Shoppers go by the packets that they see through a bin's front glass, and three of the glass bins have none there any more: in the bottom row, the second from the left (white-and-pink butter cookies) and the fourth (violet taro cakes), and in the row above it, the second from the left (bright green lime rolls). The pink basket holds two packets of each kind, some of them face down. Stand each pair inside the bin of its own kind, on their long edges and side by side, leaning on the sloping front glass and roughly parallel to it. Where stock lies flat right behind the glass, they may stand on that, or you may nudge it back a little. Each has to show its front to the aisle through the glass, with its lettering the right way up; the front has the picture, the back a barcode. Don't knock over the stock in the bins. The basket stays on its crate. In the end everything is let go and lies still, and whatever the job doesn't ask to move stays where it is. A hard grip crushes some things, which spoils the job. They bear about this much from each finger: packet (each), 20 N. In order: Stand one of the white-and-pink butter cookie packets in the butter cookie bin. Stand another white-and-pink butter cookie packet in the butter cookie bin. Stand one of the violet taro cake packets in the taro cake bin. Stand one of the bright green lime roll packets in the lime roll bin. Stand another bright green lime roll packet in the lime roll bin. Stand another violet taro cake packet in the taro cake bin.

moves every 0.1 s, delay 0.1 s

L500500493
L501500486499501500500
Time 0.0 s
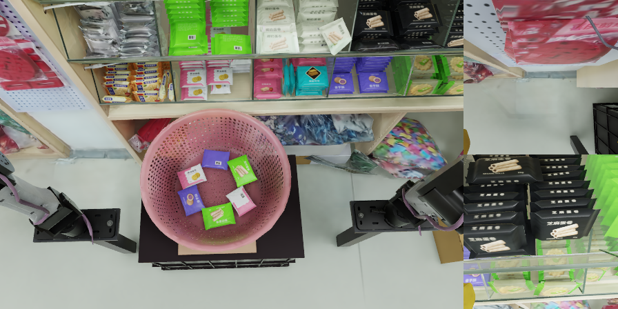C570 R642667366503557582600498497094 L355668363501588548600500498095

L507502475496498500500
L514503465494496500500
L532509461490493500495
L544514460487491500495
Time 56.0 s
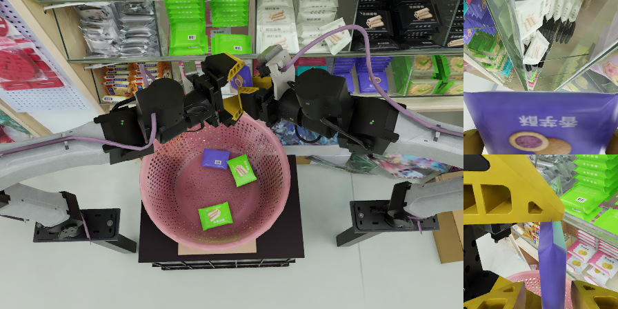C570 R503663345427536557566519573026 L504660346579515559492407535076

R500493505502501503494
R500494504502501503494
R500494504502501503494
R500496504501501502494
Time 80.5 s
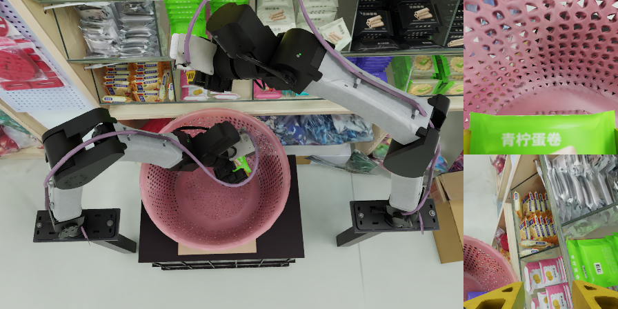C570 R481658354433564538523469592030 L502742336558579521533501406084

R559499470453538506500 L526405508517501470500
R560498470453539506500 L526401509518500468500
R560495468455540507500 L523396508518500467500
R560491468456540508500 L521392508518500466500
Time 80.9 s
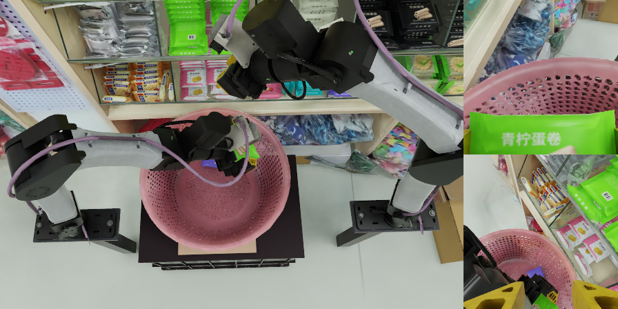C570 R498653345439572534556509583030 L508718338574560531533508406084

R555490471461536508500 L517390506518499465500
R550490474466532508500 L514388504518499464500
R537496481475523505500 L510385502518499463500
R526501487481516502500 L506381501518499463500
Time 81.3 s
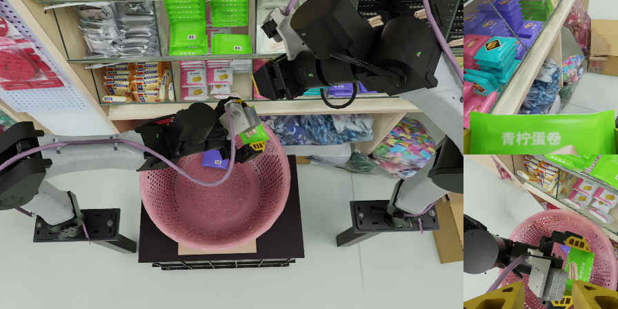C570 R514645337439573531574538555030 L511694340586535538536513408084

R513506493487510499500 L502383499517498464500
R506510497491506497500 L500386498515499465500
R502511499493504496500 L498402496512499470500
R501511499495502496500 L496419496510500475500
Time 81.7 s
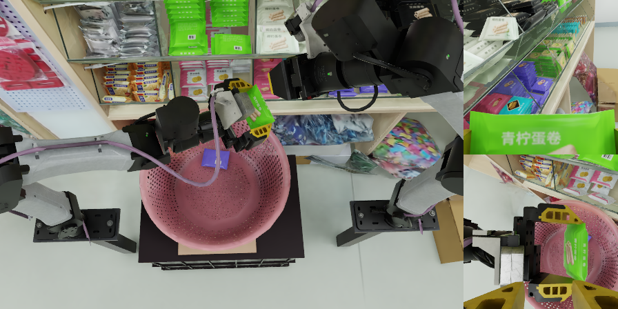C570 R517644335439574530576544547030 L513672340590510542540516410084

R501510500495501496500 L495439496507500480500
R501510500496501496500 L496452496506501484500
R500509500496501496500 L496457496505501486500
R499508501497501497500 L496459496504501486500
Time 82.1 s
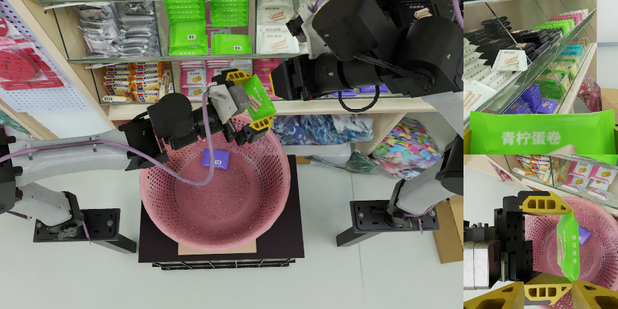C570 R518645335441575529578544545030 L512667340590504543542517411084

R497507502498500497500 L496459496504501486500
R498505501 L496459496504501486500
R499502501 L496462496504501487500
L497468496503501490500
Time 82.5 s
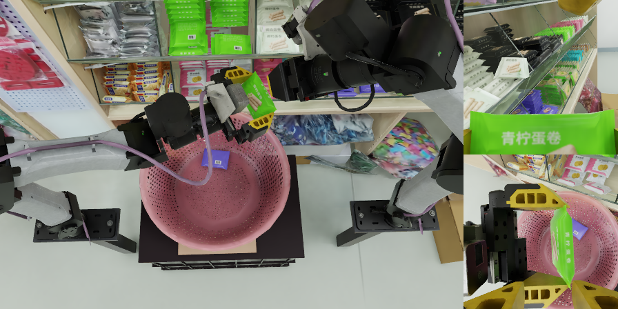C570 R517647335443578527579543544030 L512662340590498543543516411084

L498480497501500493500
R500498500 L500493499
R500498500 L501503500
L501507501
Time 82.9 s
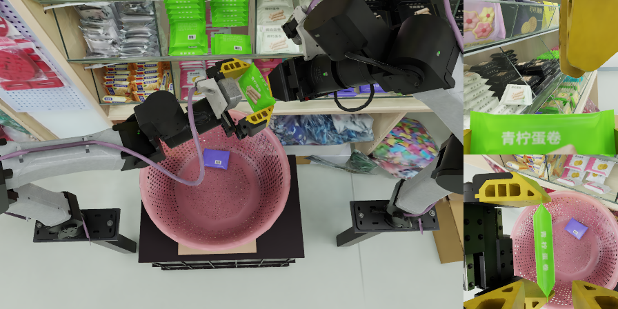C570 R517647335443577527579543544030 L511655339590490542543515411084

L501507501
L501507501
L501507501
L501507501
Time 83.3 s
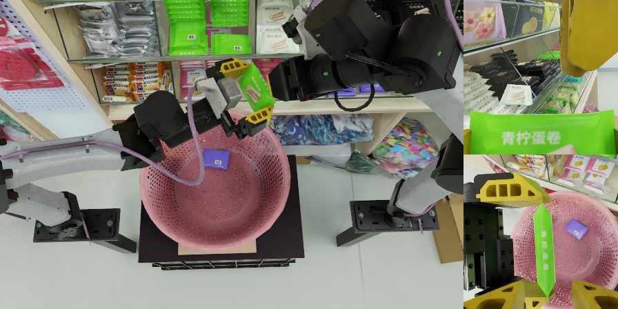C570 R517647335443577527579543544030 L511655339590490542543515411084

L501507501
L501507501
L501507501
R495501503501499501500 L501507501
R490502506502499502500 L501506501
R483508510503498502500 L501506501
R477515514503498501500 L501505500
R477521514502498499500 L501505500
R479522513501499499500 L501504500
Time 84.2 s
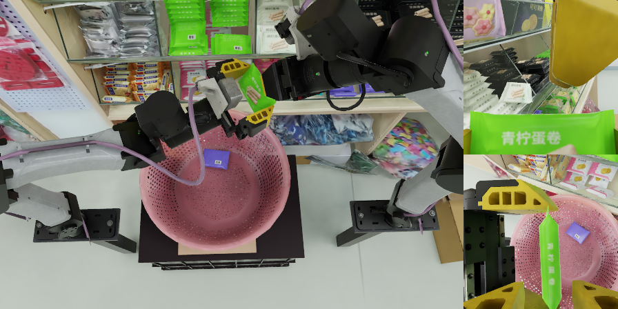C570 R513650338442577528578543545030 L511656339590491543543515411084

R483520510 L500503500
R488517507500500499500 L500502500
R491510505500500500495
R494505504500500500495
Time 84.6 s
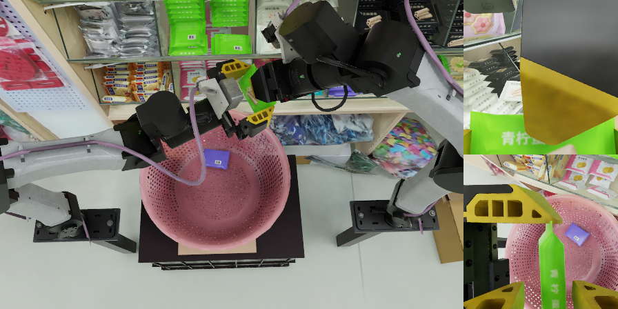C570 R510655339443578527579542545029 L512656339590491543543515411084

R495505503500499500494
R495506503500500500494
R495505503500500500494
R495505503500500500494
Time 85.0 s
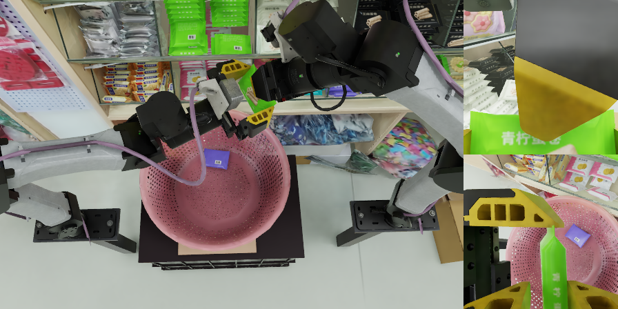C570 R510655340443578528579542545020 L512657339590492543544515411084

R495504502500499500494
R495503501500499500494
R495502501 L500498499
R495501500 L500498499
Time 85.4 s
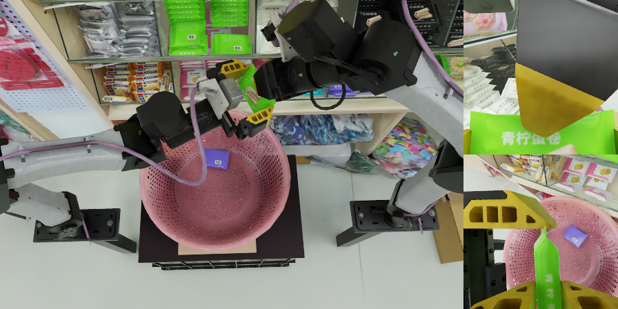C570 R511656340444578528580541545014 L511657340590492544544515412084

R495501499 L501498499
R495501499 L501497498
R495500499 L501497498
R495500499 L501497498
R495500499 L501496498501502499514
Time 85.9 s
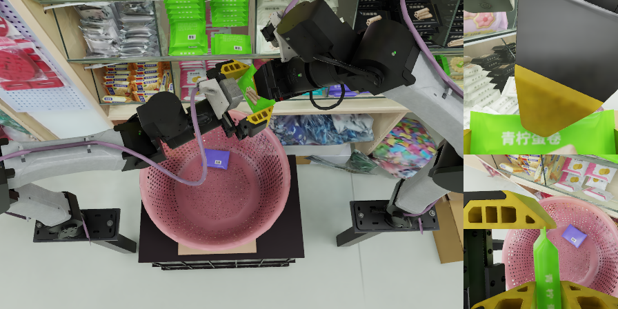C570 R511656341445578528580540545014 L511657340589493544545515412084

R496499499 L501496498501502499511
R498499499 L501496498501501499507
R507498500 L500497500
R512498500 L499498502
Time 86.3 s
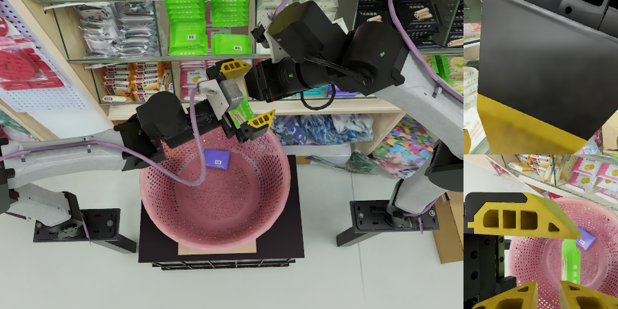C570 R506656341441577526577543547013 L512657339591492542542515411093

R513498500501502498500 L499499502
R516496499501501496500 L494500500
R519493497501499494500 L488502498499498501500
R517486502508494492500 L479514495494498504500
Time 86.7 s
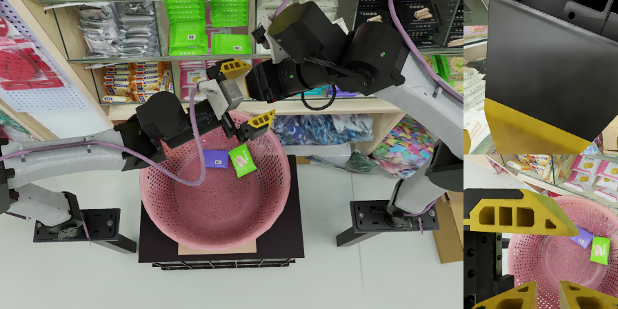C570 R508657340443579525578541547013 L512657339591492542542515411093

R513481508514489492500 L470526492488497506500
R502490517522482486500 L470547493478495512500
R493502523528477481500 L473565496470493516500
R486513526532472475500 L479583501463489521500
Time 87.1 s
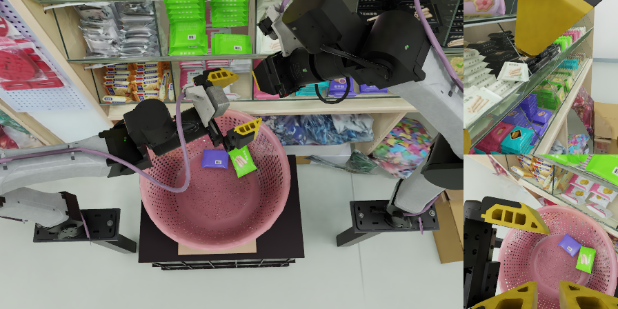C570 R509649342442576530573531562013 L505662336590500543543507410093

R484519525534469472500 L481597504459486525500
R483517525535468472500 L479601504458482527500
R481514523536466471500 L476604503459480528500
R478511523535466472500 L472601501461476528500
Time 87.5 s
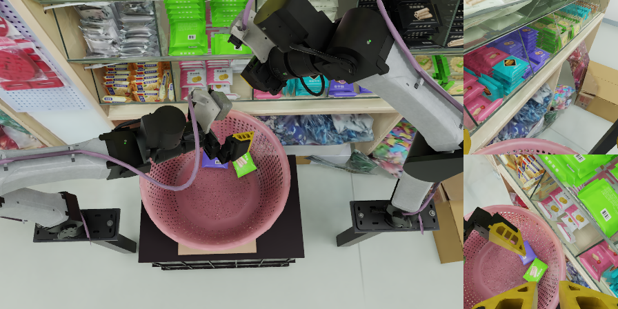C570 R504656349453579539549487586013 L500690336580540545555482419093

R476509524535466472500 L470592500463474527500
R478511526530470475500 L467584499467470526500
R480512528526473477500 L464581498469468526500
R484509531518481484500 L462579497473467526500
